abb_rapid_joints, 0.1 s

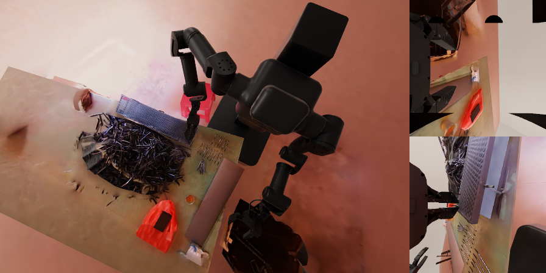R joints -102 -125 170 -131 145 0 26, 225 -318 106, 77 11 -63, -24 96 -13, 12. L joints -8 10 0 -103 6 47 -11, 599 212 154, 82 -17 -54, -18 -98 3, 108. Camera 341 -132 1186, -16 -8 -98, -47 88 0
T_ROB_R: MoveAbsJ [-102.4,-125.4,170.2,-130.9,144.9,0.0,26.3], vmax, fine, tool0;
T_ROB_R: g_MoveTo 11.8;
T_ROB_L: MoveAbsJ [-7.7,9.6,0.0,-103.0,5.5,47.0,-10.5], vmax, fine, tool0;
T_ROB_L: g_MoveTo 107.8;

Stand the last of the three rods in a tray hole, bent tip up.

T_ROB_R: MoveAbsJ [-99.9,-125.7,168.2,-132.3,145.0,0.0,26.3], vmax, fine, tool0;
T_ROB_R: g_MoveTo 11.6;
